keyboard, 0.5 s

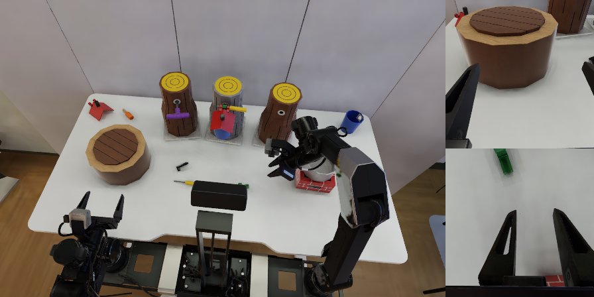R 178 768 427, -53 84 9, 23 4 97, 35. L -323 742 314, 8 1 100, 100 -1 -8, 96. Camera 865, 2 83 55, 100 -3 0

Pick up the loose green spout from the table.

R> a44 f31 s15 i3 q17 j4
